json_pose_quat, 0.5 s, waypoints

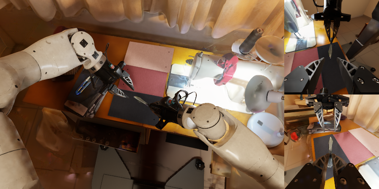R 378 27 75, 35 71 -61, 90 -44 0, 9. L 424 125 99, -29 -64 -71, -91 41 0, 36. Camera 117 32 800, 39 5 -92, 11 -99 -1
{"right": {"position": [0.378, 0.027, 0.075], "rotation": [0.232, -0.762, -0.476, -0.373], "gripper": 0.009}, "left": {"position": [0.424, 0.125, 0.099], "rotation": [0.319, 0.503, -0.776, 0.209], "gripper": 0.036}}

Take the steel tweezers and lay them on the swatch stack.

{"right": {"position": [0.388, 0.043, 0.074], "rotation": [0.230, -0.763, -0.475, -0.373], "gripper": 0.000}, "left": {"position": [0.421, 0.116, 0.094], "rotation": [0.323, 0.493, -0.782, 0.203], "gripper": 0.035}}
